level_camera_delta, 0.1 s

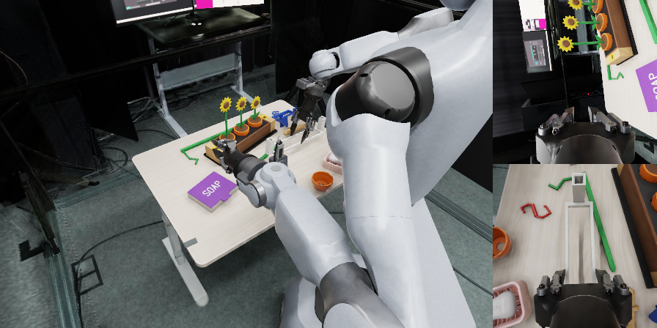R 194 757 982, -27 93 -24, -63 2 78, 56. L -100 563 698, -53 27 81, 7 96 -27, 27. Camera 825, -1 67 74, 100 1 0

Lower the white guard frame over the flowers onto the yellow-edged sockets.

R484474488488501512460 L512495503514503492499
